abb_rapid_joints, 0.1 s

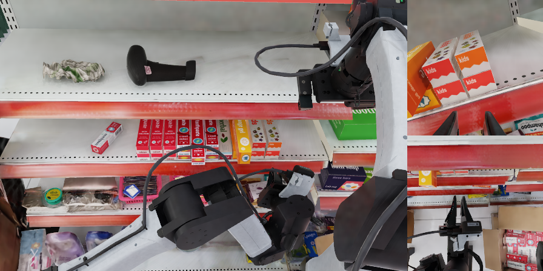R joints -12 77 98 -84 -5 -10, 274 -272 307, 47 -1 -88, -1 -100 1, 97. L joints -70 153 88 63 -68 17, 333 -233 36, 100 -4 -2, -4 -94 -33, 21. Camera -223 -16 702, 72 -4 -69, -4 -100 2
T_ROB_R: MoveAbsJ [-11.9,76.7,97.9,-83.8,-5.2,-10.4], vmax, fine, tool0;
T_ROB_R: g_MoveTo 97.3;
T_ROB_L: MoveAbsJ [-70.3,153.1,87.9,62.6,-68.1,16.6], vmax, fine, tool0;
T_ROB_L: g_MoveTo 20.8;

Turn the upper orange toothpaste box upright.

T_ROB_R: g_MoveTo 97.7;
T_ROB_L: MoveAbsJ [-70.8,145.4,77.8,66.5,-70.9,44.3], vmax, fine, tool0;
T_ROB_L: g_MoveTo 44.4;
